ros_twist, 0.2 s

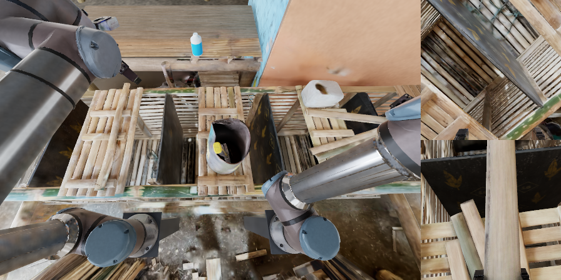R 392 -681 228, 4 37 -93, 99 -12 -1, 34. L 512 280 353, 22 -22 -95, 71 71 0, 61. Camera 72 19 774, 41 -1 -91, -2 -100 1

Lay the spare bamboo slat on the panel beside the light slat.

right_twist: {linear: {x: 0.262, y: 0.296, z: 0.017}, angular: {x: -0.05, y: 0.00, z: 0.21}}
right_gripper: {position: 0.000}
left_twist: {linear: {x: 0.000, y: 0.000, z: 0.000}, angular: {x: 0.00, y: 0.00, z: 0.00}}
left_gripper: {position: 0.061}
